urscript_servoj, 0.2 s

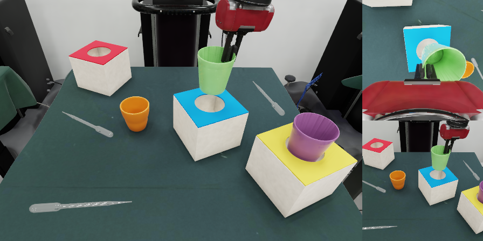R joints -4 -45 1 95 -13 38 88, 614 94 231, 5 -13 -99, 33 -93 14, 3. Camera 1070 -35 458, -75 5 -66, 4 100 2
servoj([-0.0656, -0.7855, 0.0210, 1.6637, -0.2231, 0.6657, 1.5350])
rq_move(237)

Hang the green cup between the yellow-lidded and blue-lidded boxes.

servoj([0.0055, -0.6807, 0.0450, 1.4890, -0.2215, 0.7413, 1.5736])
rq_move(255)
